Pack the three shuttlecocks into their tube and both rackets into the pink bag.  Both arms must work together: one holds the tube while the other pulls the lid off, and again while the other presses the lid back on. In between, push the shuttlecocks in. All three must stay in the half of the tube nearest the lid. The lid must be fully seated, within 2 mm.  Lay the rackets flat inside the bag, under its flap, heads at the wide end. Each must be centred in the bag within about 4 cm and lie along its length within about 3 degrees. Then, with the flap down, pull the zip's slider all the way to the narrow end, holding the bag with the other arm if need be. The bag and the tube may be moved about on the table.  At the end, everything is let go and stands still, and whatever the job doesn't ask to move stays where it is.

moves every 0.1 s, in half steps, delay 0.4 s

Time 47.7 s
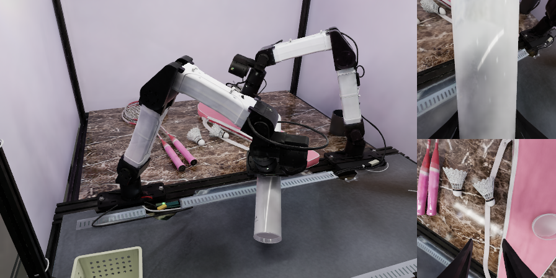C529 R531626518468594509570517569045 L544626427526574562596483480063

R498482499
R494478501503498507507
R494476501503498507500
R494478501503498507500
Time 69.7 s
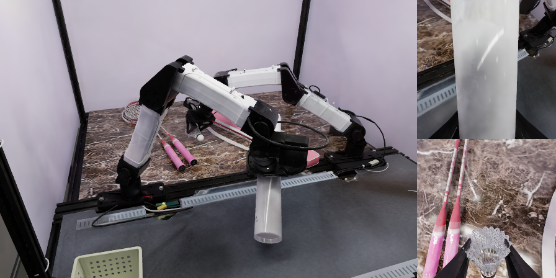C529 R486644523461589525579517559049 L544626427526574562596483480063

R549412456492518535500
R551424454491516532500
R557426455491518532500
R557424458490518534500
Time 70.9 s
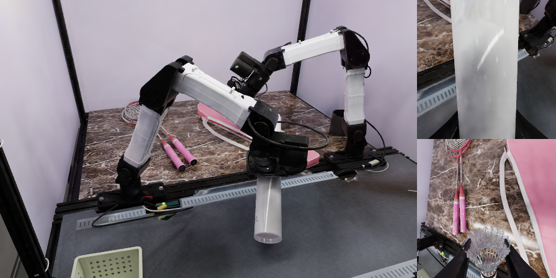C529 R522617509450583526584539539049 L544626427526574562596483480063

R578452462488520523500
R582458464488520519500
R584466465488520516500
R577474468490518512500
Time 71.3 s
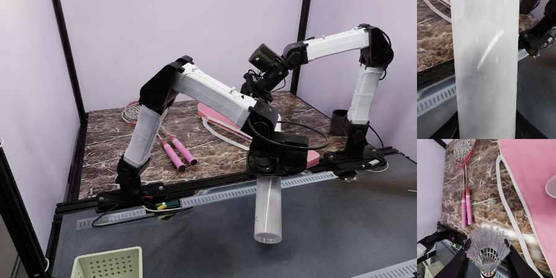C529 R532608503442577527581550531049 L544626427526574562596483480063

R570486471490518508500
R562494478491516506500
R547502485493514503500
R534514484496510500500
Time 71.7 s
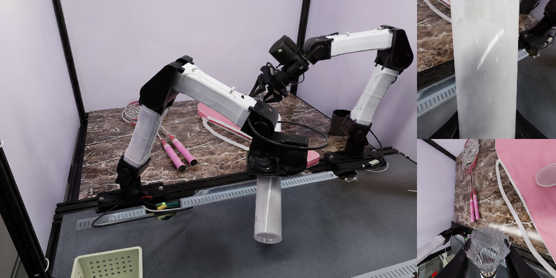C529 R542599497435571528576561523049 L544626427526574562596483480063

R522520481497508498500
R515526476497506498500
R513526480498504496500
R512526481498504496500
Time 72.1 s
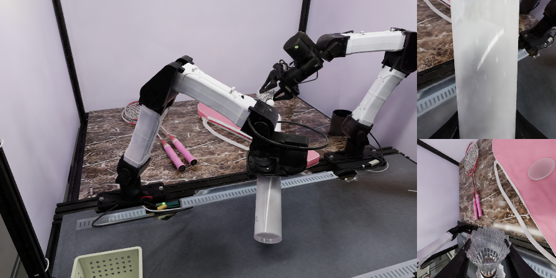C529 R549595494433568529574565517049 L544626427526574562596483480063

R511526483
R510528480
R511528486
R510526492
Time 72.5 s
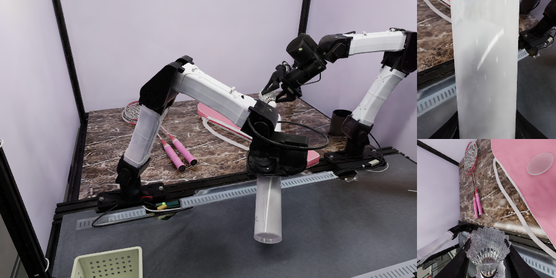C529 R550595490433568529573566516049 L544626427526574562596483480063

R511524498
R510522499
R511522498
R511522498
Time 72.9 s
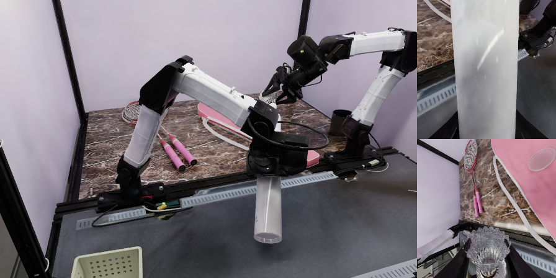C529 R550596488432568529573566515049 L544626427526574562596483480063

R509518496
R507510500
R503502499
hold
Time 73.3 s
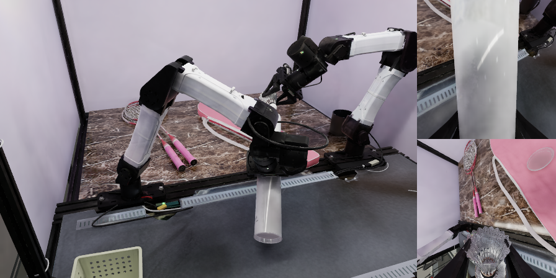C529 R550597488433568529574566514049 L544626427526574562596483480063

hold
hold
R498506480
R495514459
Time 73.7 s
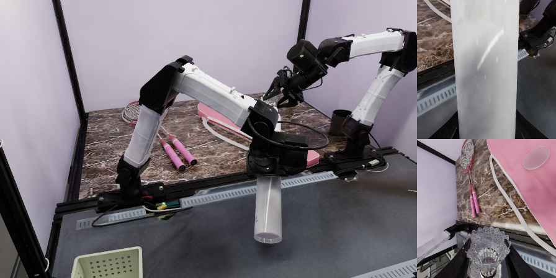C529 R551599487435570530575565514049 L544626427526574562596483480063

R492522445
R488526448
R487526456500506500500
R488522455499506502500
R491512466
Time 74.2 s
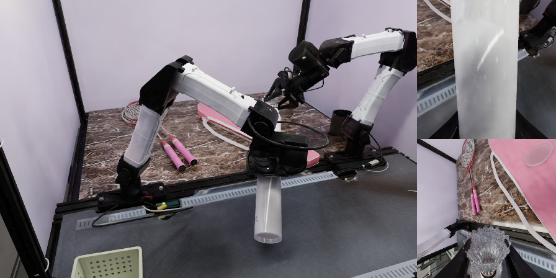C529 R551599483434569529574565515049 L544626427526574562596483480063

R492506479
R494498491496502502526
R493496496496500502526
R493496496496500502518
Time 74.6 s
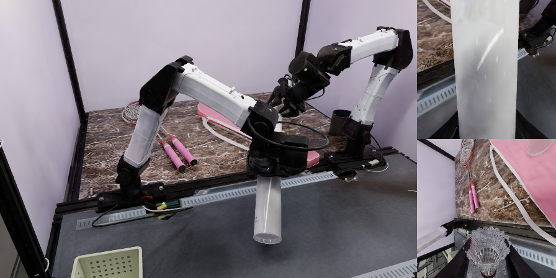C529 R551603477435569531575564516049 L545626427526574562596483479063

R493496496
R493496496
R493496496
R499486523
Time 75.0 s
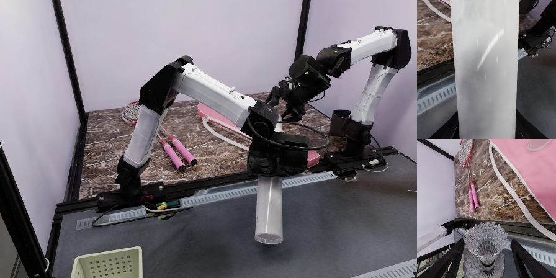C529 R550604475435569531575564514074 L545626427527574562596482480063

R503474552
R506472551
R510468566502492501500
R512474567503480495500
R511484564505478492500
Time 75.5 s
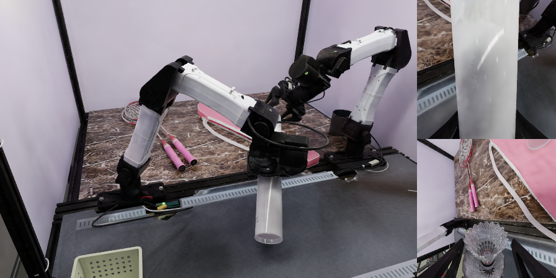C529 R550604476435570531576564514074 L545626427527574562596482480063

R508498562510468485500
R506512546511454479500
R503520544513444475500 L484498525501514503500
R503522547513440475500 L470496547502526504500
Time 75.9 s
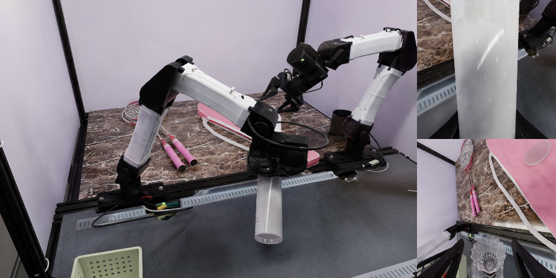C529 R551599487435569531575565512074 L545626427527574562596482480063

R503522537513436475500 L453494570504540505500
R500522533513434473500 L464476572501548498500
R499514516510446480500 L491474544498542492500
R497504519509446482505 L498480537499546494500
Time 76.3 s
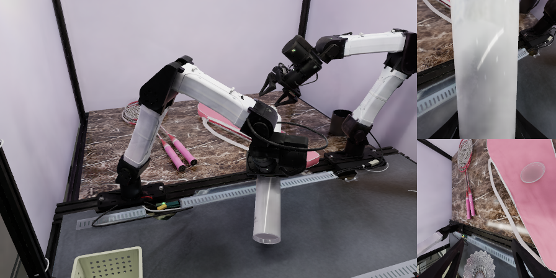C529 R552600498438574526578558524074 L543627428526574562596485477063

R500500522510446485505 L498492537499550497500
R499496523507456488500 L494502532500544500500
R502502530509456486500 L490492539499546497500
R504506527508450484500 L497482538500552493500
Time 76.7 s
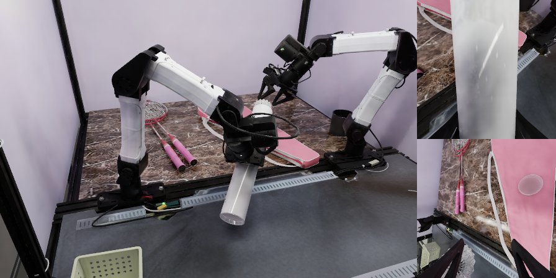C529 R552605506443581516577545544075 L533625441532574559592490463063

R502502523506458487500 L499490528499546494500
R503506528507456485500 L494486536500548496500
R506510525508452484500 L499484535502554494500
R505504522506460487500 L501490529499548494500
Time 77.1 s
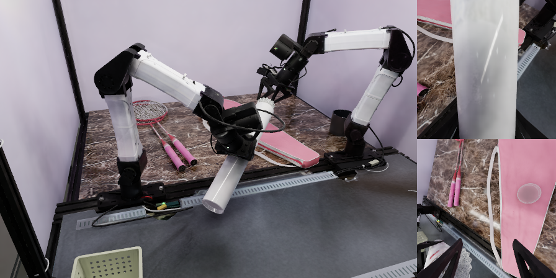C529 R552607511448585510571537559079 L527626450539575554585493448063

R506508528506458487500 L494488536502552494500
R507512526507454485500 L499482535503560492500
R505506522505460489500 L503488525501552491500
R506512525506458487500 L499484532503554492500
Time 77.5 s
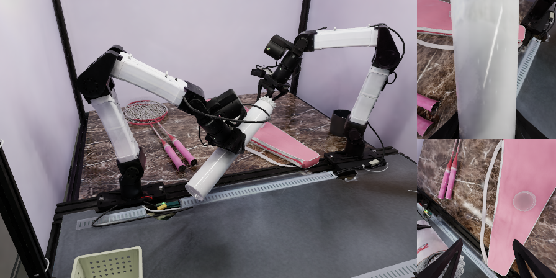C529 R552610517455589504563528572079 L521625459544577547576496435063

R507516526505456484500 L502482530504562490500
R508508521503462488500 L505484522502556489500
R507514526504460486500 L496480533504556490500
R512520526506458483500 L496478528504564490500
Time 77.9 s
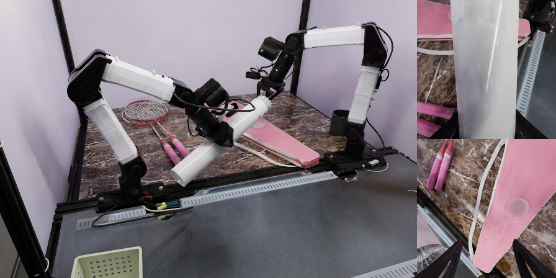C529 R552613522462592501552521583079 L514625468548578539566498425063

R508512521504464486500 L503478521504558490500
R510520530506460483500 L502472534505558489500
R513524532507456481500 L506470535506562487500
R514530542509452478500 L513468525504554486500
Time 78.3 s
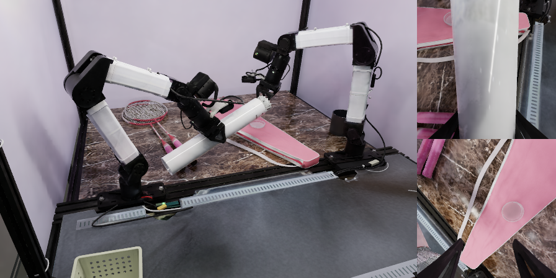C529 R553617526469595498539514591079 L509626476552580530552498415063

R515536543511450476500 L520470513505540484500
R517524530507460481500 L535472486504532483500
R516518527506464483500 L538472484502526482500
R516512524505466484500 L537472490502520482500
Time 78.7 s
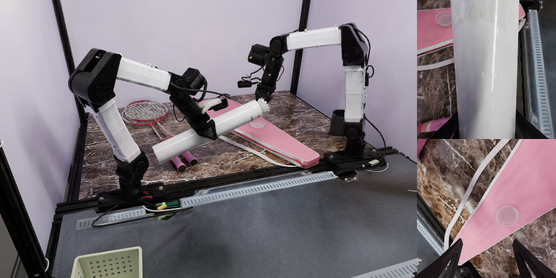C529 R552621531478597497523508597079 L503626484554582520536498407063

R513512527504468486500 L538472493502516482500
R515512521503474488500 L534474495501512484500
R516510520502478489500 L527480496501510487500
R514504516502480489500 L520486498502506489500
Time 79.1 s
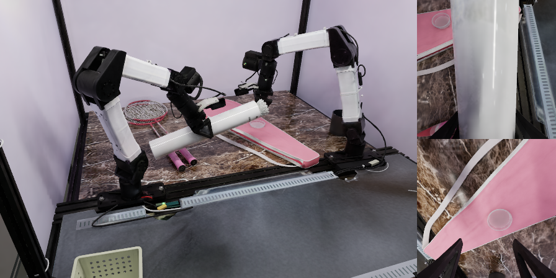C529 R552627536487599498505502600079 L502626485556582515528499404063

R511504516502482489500 L513492501502504494500
R514506516500482488500 L508496503
R515508514500484488500
R516504512499484490500
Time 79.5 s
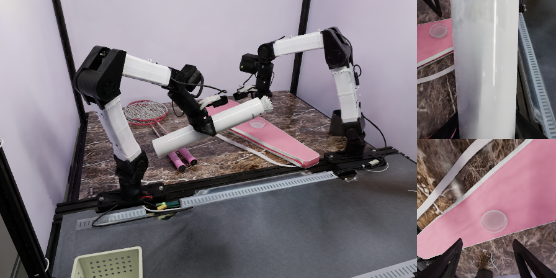C529 R553630539493600501493499600079 L505623484560579512522498403063

R514500509498490492500
R513496506496492495500
R512492503495496497500
R513492501
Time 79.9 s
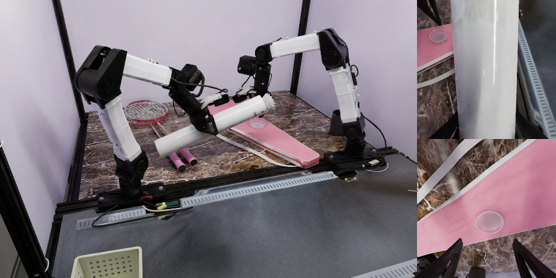C529 R552632541496600503485497599079 L506622484563577511521498402063

R513492501
R513492501
R512494500
R508498498
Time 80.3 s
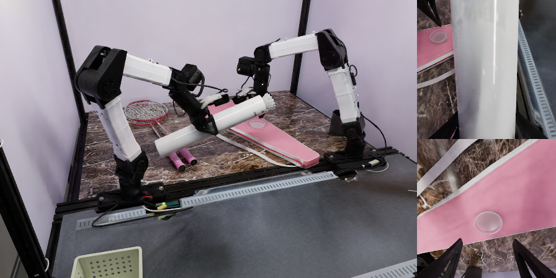C529 R552633542497600503482497598079 L506622484563577512521498402063

R503500495
R499500494
R497500498
R497500498
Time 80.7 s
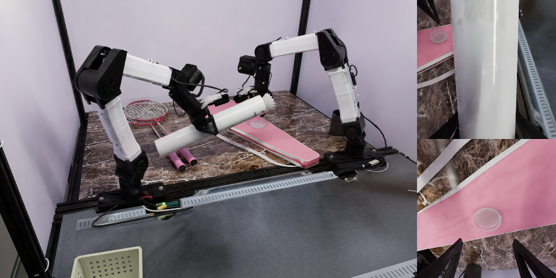C529 R554632543499600502481498598079 L506622484563577512521498402063

R497500498
hold
hold
R496522502
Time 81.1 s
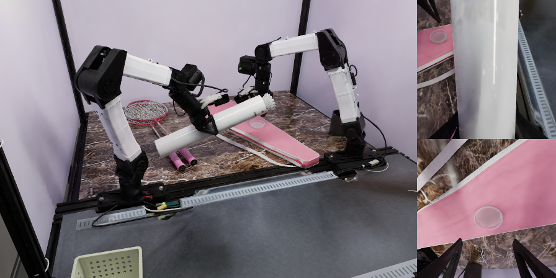C529 R555632543500600501481499598079 L506622484563577512521498402063

R494544506
R496564507
R500580504
R501574503
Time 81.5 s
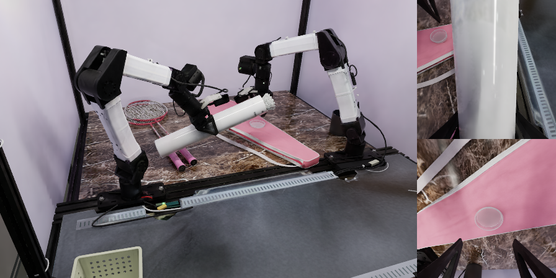C529 R554632542499600501481499598079 L506622484563577512521498402063

R497562505
R496540507
R498526506
R501518503
